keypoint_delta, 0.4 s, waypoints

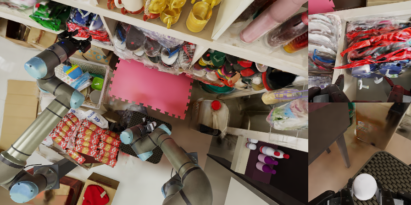R 40 1201 -70, 50 85 17, 34 -1 -94, 39. L -318 844 395, 37 57 73, -89 0 45, 71. Camera 1202, 4 100 7, 100 -4 0

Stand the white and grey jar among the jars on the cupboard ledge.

R650438487513506432481504505 L500500500496500502504500498
